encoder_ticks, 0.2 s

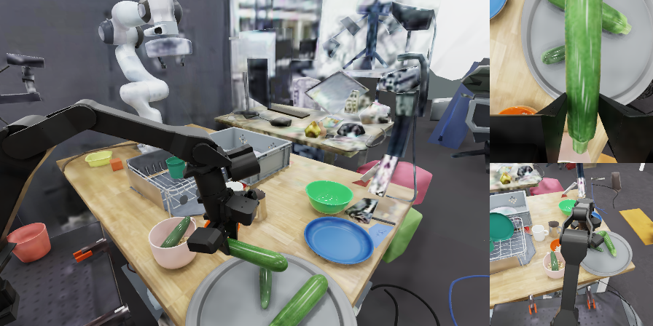R joints -17 126 100 -54 9 41, 434 -156 127, 11 -18 -98, -85 -52 0, 30. Camera 235 -519 529, 51 74 -43, 81 -58 -4
1858,3486,3185,1431,2145,2515,30

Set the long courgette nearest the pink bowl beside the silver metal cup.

1889,3591,3294,1451,2119,2371,23
